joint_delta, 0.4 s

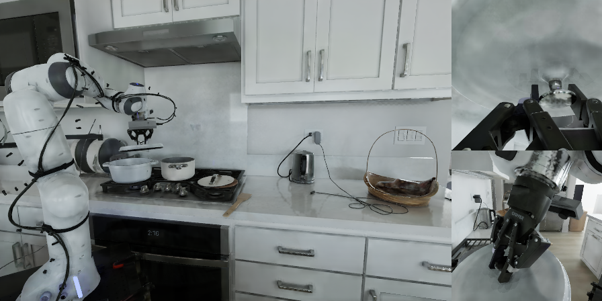R joints 10 -12 40 -117 25 130 -45, 335 507 263, 9 44 -90, -99 14 -3, 34. Camera 79 -820 398, 52 84 -14, 85 -53 -1

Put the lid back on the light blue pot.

R528592573531413546601466
